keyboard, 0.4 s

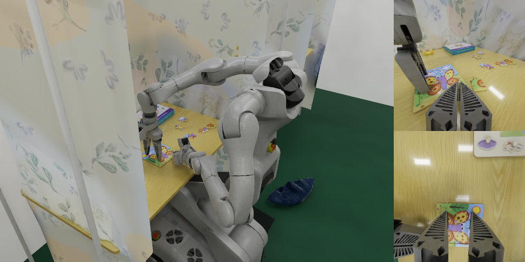R -219 1036 1298, 0 100 0, -81 0 58, 69. L -109 1041 1322, -36 49 79, 91 0 41, 4. Camera 1061, 0 56 83, 100 0 0

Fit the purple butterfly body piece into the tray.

R> z10
